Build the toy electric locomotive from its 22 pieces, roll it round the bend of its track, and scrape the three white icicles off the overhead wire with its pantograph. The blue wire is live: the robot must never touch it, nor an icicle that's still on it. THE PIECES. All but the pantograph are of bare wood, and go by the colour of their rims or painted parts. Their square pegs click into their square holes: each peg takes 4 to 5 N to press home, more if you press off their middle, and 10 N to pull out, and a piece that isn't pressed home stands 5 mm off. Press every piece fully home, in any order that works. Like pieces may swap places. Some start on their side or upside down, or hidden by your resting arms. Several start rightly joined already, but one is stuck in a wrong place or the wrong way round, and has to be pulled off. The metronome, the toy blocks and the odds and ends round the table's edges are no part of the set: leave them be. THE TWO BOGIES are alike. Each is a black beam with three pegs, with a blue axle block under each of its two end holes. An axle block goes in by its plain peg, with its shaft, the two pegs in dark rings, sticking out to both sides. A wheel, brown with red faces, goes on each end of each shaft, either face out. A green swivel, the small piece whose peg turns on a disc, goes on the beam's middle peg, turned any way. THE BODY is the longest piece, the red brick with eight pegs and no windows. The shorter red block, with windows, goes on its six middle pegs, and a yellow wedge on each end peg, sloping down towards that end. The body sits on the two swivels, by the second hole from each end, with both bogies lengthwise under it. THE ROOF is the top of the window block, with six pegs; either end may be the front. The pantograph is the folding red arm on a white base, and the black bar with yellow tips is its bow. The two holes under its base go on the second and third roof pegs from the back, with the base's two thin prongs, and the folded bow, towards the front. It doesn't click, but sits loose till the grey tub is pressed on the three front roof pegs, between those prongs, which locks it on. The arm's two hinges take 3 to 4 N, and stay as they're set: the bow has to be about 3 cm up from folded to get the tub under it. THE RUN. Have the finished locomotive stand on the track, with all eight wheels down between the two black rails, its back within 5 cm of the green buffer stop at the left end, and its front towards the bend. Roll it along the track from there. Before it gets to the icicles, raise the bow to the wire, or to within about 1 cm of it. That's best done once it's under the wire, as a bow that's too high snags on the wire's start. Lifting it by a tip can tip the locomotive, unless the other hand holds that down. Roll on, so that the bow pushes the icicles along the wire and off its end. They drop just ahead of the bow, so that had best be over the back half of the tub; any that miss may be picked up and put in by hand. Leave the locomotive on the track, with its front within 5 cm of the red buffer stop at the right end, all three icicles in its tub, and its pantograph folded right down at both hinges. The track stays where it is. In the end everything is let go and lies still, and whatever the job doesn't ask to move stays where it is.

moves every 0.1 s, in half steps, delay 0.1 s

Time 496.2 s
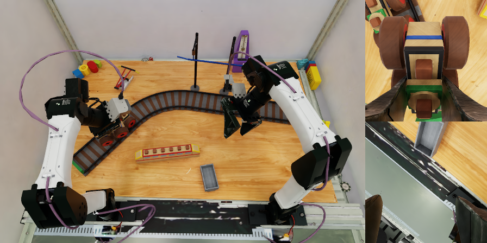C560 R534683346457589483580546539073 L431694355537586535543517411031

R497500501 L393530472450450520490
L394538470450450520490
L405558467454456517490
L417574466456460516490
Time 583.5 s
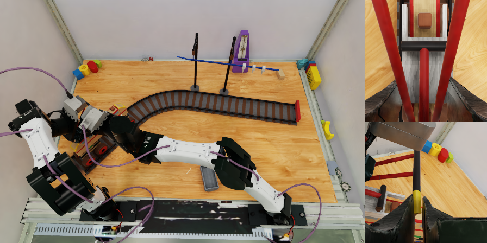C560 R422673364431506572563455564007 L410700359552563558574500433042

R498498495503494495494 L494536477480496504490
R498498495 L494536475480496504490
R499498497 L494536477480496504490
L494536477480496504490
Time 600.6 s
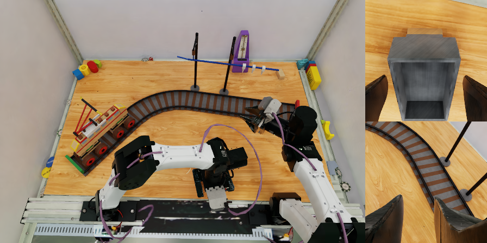C560 R544677364426514566560470574030 L518733320501598483401498486076

L500504500
L500504500
L500504500
L498504499
L498504499
L498504499
L498504499
L498504499
L498504499
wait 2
L500500500500500500463
L500500500500500500463
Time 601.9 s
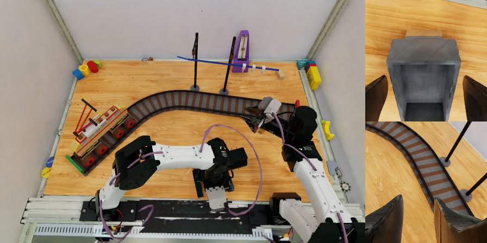C560 R544677364426514566560470574030 L518734320500598483401498486072

L500500500500500500472
L500500500500500500488
L500500500500500500488
L500500500500500500488
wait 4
R500500500500500500540 L500492500
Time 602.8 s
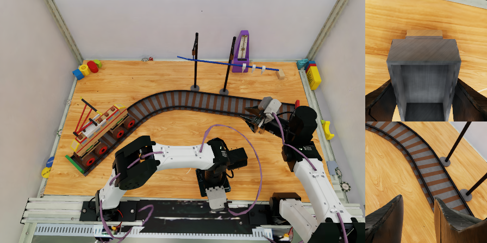C560 R544677364426514566560470574030 L518734320500598483401498486052

R500500500500500500540 L500484500
R500500500500500500539 L500470500
R500500500500500500513 L500456500
R493500501502498496508 L492440507494488495490
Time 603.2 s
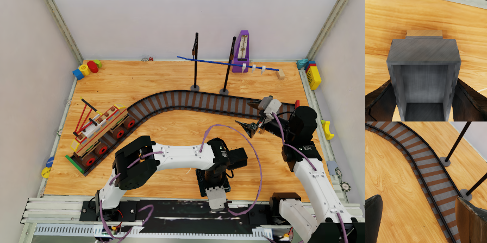C560 R544677364426514566560470574075 L517733320500598482401497486052

R487500503503496495500 L488430516488474488490
R480500504504492491500 L473422527483462485490
R476498504505492489500 L464408538482452482490
R473492505508490488500 L449404544484450483490
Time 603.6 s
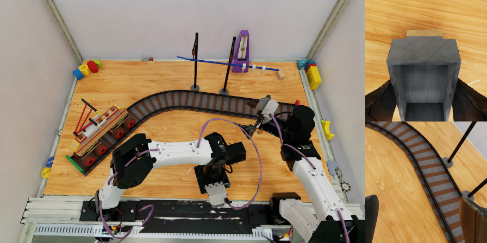C560 R542679364424516563557468576080 L516729322503598479402499479052

R472484506511490487500 L441410542484450488490
R482476509511494492500 L454434522486462493490
R479474510512494490500 L453438524486462493490
R478474509513492491500 L449440526487462494490
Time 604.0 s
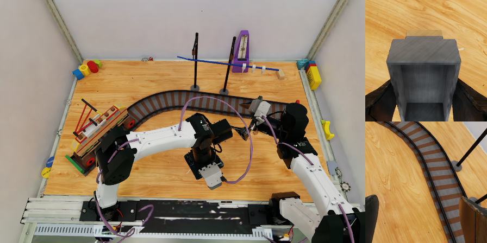C560 R537681363421518558550465579080 L509719330513596477409502459052

R477474511511494492500 L452440525490464493490
R472476511513492491500 L445432535491460491490
R469476509513490491500 L442430536494460490490
R469474509515490492500 L447436530494462490490
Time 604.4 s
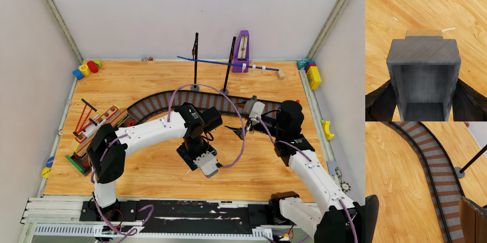C560 R533681363418520554543460581080 L503714336518596476417502445052

R464474509515488492500 L444434537496460489490
R462476510517488493500 L444432537496458489490
R461474512517488493500 L447436534496460489490
R456474512519486494500 L443432539499458488490
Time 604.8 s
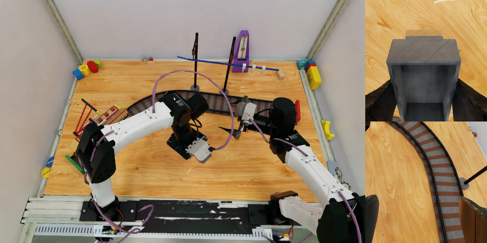C560 R527682362414521547534456583080 L495709343523595479428502431052

R452470512521486493500 L444428542502458487490
R454468513523486494500 L449426540503460486490
R447466512525486494500 L446422542505458485490
R444466515525486494500 L443422543505456485490
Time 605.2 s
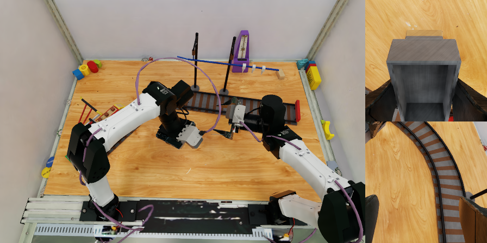C560 R520683361411523539524452584080 L486704350527595484442503419052

R446466514524488496500 L448428537507460486490
R441464516526486497500 L445430540507456486490
R437464516528486498500 L442430541509456487490
R443464516525488499500 L449436535508460488490
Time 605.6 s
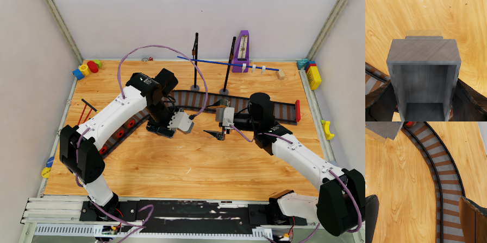C560 R511684360408524531514446583080 L477699356532594491458506409052

R435464515528488498500 L443436539508458488490
R428464516528488498500 L439436539510454489490
R438462517525490499500 L450444529509462491490
R431466517524490501500 L444444533509458491490
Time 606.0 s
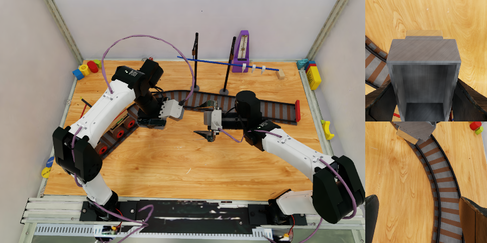C560 R501685359406525523504441580080 L469695362534594498477507403052

R428468516525492499500 L440444535510456494490
R438468517521494502500 L453448528509464495490
R429468512522494500500 L443452534509460495490
R428468516524494501500 L441458533506458496490
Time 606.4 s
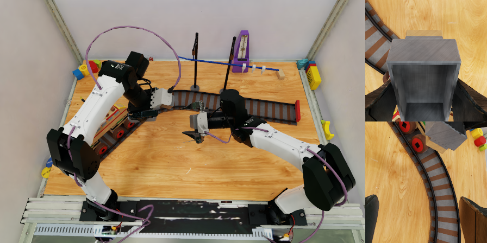C560 R491687358405527517496436577080 L461691367535594505494508401052

R439464519521496502500 L452464525506464496490
R427470513521494502500 L444466533505460498490
R425472512521496502500 L443472534503456499490
R437470514519498503500 L455472532503464499490
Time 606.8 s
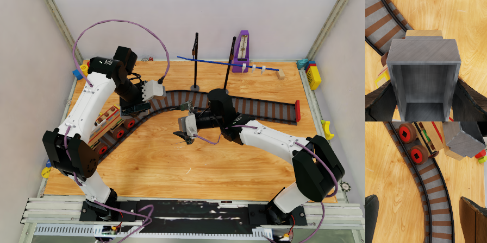C560 R482687358405528513490432573080 L454688371534593511509509401052

R429470509521496503500 L446474533504458497490
R425468512524498505500 L444476533501454498490
R409466513527498504500 L434474534500448496490
R401468507529496505500 L427474540500442496490
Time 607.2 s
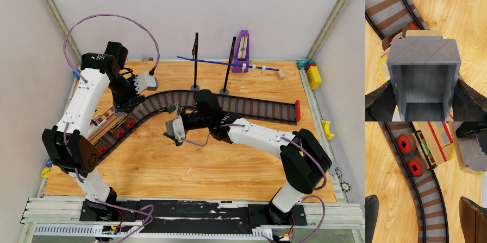C560 R472689357405529510485428568080 L448687375531594516526508404052

R407466508529498505500 L430480533499442497490
R414464511530498508500 L434482525496442498490
R422462513528500507500 L438488521493444501490
R429462514527500509500 L442492518491446505490
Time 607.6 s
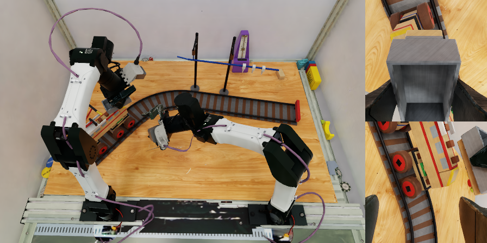C560 R458691355405529508481422560080 L438687380527594520550505413052

R449460513521502508500 L456492512494458504490
R460462514519504507500 L462498504492462507490
R466462515517504506500 L467498499491466509490
R466462515515504505500 L466498501490466511490
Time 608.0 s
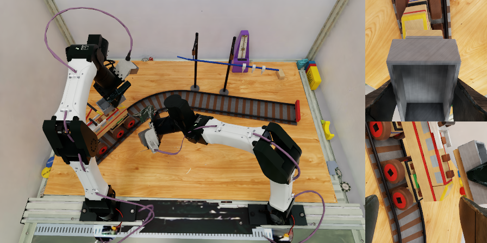C560 R451691355405529508480418554080 L433689382521596518564501423052

R471466513513504504500 L470496503493472510490
R481470511510504503500 L472494498497478505490
R488474510507504504500 L475492492503484504490
R491474509505504503500 L477490489505488503490
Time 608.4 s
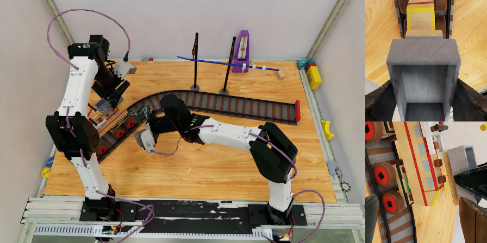C560 R448690355404528509480416550080 L431691382516598514571499429052

R491474509505504504500 L478492487505490503490
R489474508503504504500 L478484489510492503490
R489474508503504504500 L482474496515492501490
R489474508503504504500 L485468499517492502490
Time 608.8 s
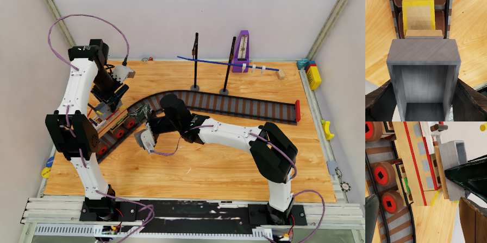C560 R448690355404528509480415550080 L429695380515598510572496431052

R491474509503504504500 L487466503515494501490
R491474509505504504500 L489468504515494501490
R492476507503504504500 L489470504513494502490
R494482504 L489470504513494502490
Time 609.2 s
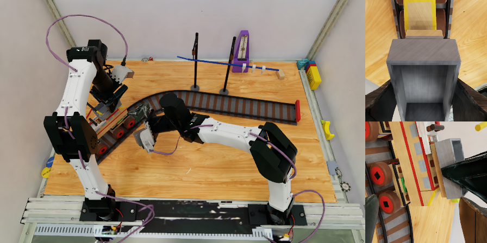C560 R448689356404527510481415549080 L428694379515598511572497431052

R494484504 L489470504513494502490
R494482504 L489470504513494502490
R494482504 L489470504513494502490
R494482504 L490472502513494502490
R494484504 L492474503511496501490
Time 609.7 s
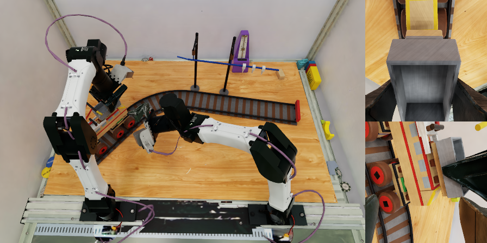C560 R448689356404527510481415549080 L428693379514598512573498431052

R494482504 L496482503509496500490
R495484502 L500492504
R496490503 L499498506
R496492503 L499498506
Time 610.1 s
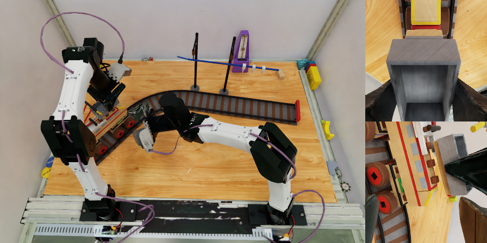C560 R448688356404527510482415549080 L427691379514598516573501432052

R496492503 L500498504
R497492501 L500498504
R497492501 L500498504
R497492501 L500498504
R497492501 L500498504
R497492501 L500498504
R497492501 L500498504
R499492502 L500498504
R499494502 L501498503
hold
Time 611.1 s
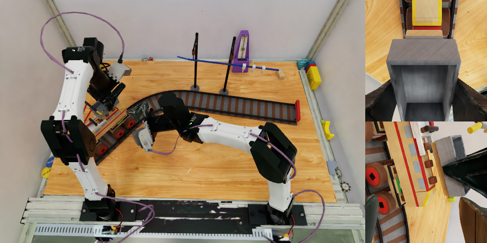C560 R447687356404526511482414548080 L427691379514598516574501433052

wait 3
L499500497
L496502494
L494504490497502501490
L493508488
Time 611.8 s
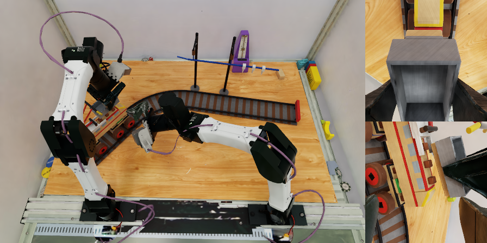C560 R447686356404526511482414548080 L427690380514597518574502433052

L492512485495502502490
L494516481493502501490
L494514481495504502490
L493512483495504502490
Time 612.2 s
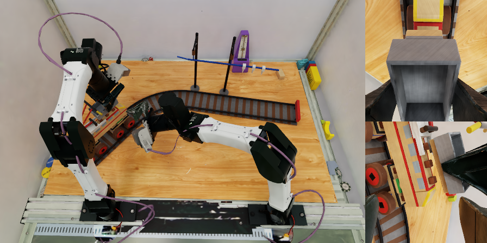C560 R447687356404526511482415549080 L426691378514598517575501434052

L495510488
L497510492
L498510495
L498510495496504500490
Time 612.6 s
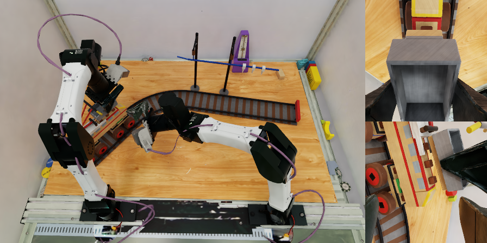C560 R447687356404526511482415549080 L426691377513598517575501434052

L498510495496504500490
L498510495496504500490
L498510495496504500490
L498510495496504500490
L498510495496504500490
L500508496
L502506496
L501504498
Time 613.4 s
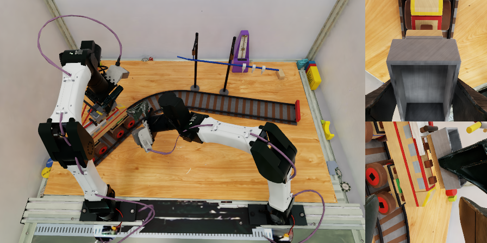C560 R447687356404526511482415549080 L425692377513598516574501433052

L503504499
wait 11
L503502499500502500490
L503502499501502503490
hold
hold
